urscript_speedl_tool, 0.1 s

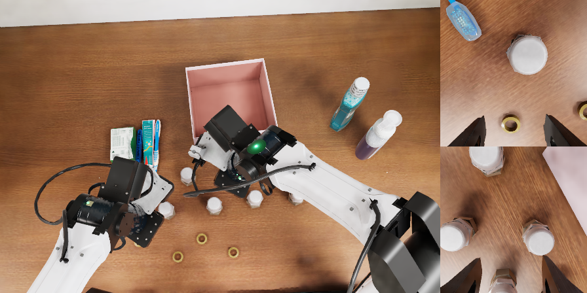R 4 795 259, -21 97 15, 41 -5 91, 44. L -172 816 164, 9 98 18, 85 2 -53, 43. Camera 894, -2 93 37, 100 2 0

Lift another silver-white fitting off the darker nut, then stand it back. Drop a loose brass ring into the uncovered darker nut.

speedl(in_tool([0.019, 0.088, 0.016, 0.04, -0.35, -0.49]), a=5) # right
rq_move(137) # right
speedl(in_tool([-0.055, 0.000, -0.009, -0.14, 0.24, 0.60]), a=5) # left
rq_move(138) # left
